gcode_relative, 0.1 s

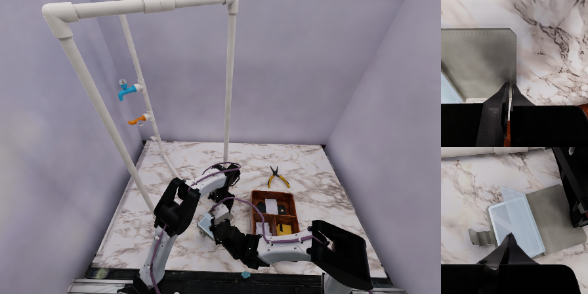R 226 96 64, 73 53 -43, 57 -82 -4, 0. L 315 38 14, -1 1 -100, 78 -63 -2, 0. Camera -85 68 834, 71 0 -71, 2 -100 1

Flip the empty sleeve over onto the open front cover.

T1 G91 G1 X0.0 Y0.0 Z0.0 A-0.1 B0.0 C-0.1 S0.0
